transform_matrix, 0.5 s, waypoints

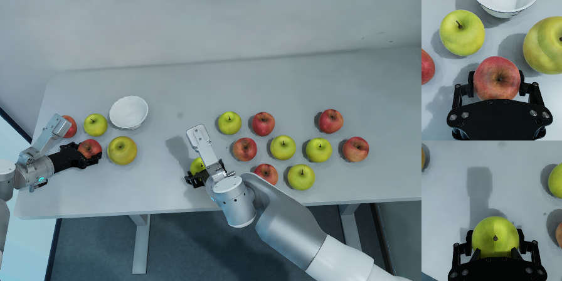R 580 87 37, 63 33 -70, 46 -89 0, 62. L 646 401 38, 64 -41 -65, -54 -84 0, 55. Camera 163 -6 874, 51 8 -85, 1 -100 -8
right matrix: 0.623 0.459 0.633 0.580 0.322 -0.889 0.327 0.087 0.713 0.000 -0.702 0.037; gripper: 0.062
left matrix: 0.543 -0.540 0.643 0.646 -0.351 -0.842 -0.410 0.401 0.763 -0.004 -0.647 0.038; gripper: 0.055

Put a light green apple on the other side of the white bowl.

right matrix: 0.624 0.458 0.633 0.580 0.322 -0.889 0.326 0.089 0.712 0.001 -0.702 0.034; gripper: 0.071
left matrix: 0.540 -0.538 0.647 0.646 -0.349 -0.843 -0.410 0.399 0.766 -0.005 -0.643 0.034; gripper: 0.071
